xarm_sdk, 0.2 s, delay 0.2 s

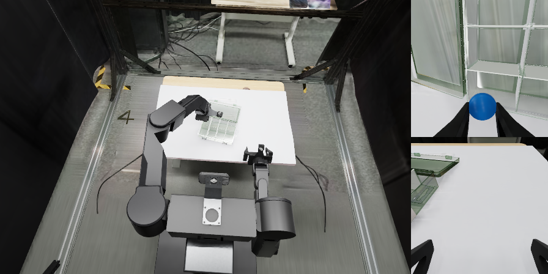R 439 -231 57, 92 1 -39, 1 -100 1, 99. L 616 50 76, 26 -13 -96, -94 19 -28, 27. Camera -166 17 1251, 48 2 -87, 5 -100 1
right.set_servo_cartesian([438.5, -231.5, 56.8, 178.9, -67.2, 1.6])
right.set_gripper_position(844)
left.set_servo_cartesian([616.0, 50.0, 75.6, -163.7, -4.4, -102.4])
left.set_gripper_position(232)

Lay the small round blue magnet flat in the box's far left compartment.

right.set_servo_cartesian([437.3, -230.3, 54.6, 178.9, -67.2, 1.6])
left.set_servo_cartesian([614.5, 48.3, 72.7, -164.0, -4.0, -102.8])
left.set_gripper_position(144)
